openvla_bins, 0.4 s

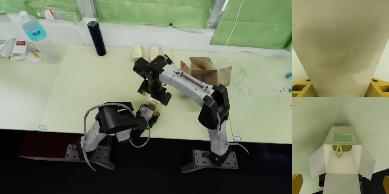R 39 4 829, 0 47 88, 87 43 -23, 93. L 33 65 928, 49 -63 60, 86 47 -21, 51. Camera 880, 1 -46 -89

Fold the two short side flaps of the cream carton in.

129 128 134 129 127 128 254 128 128 128 128 128 128 131
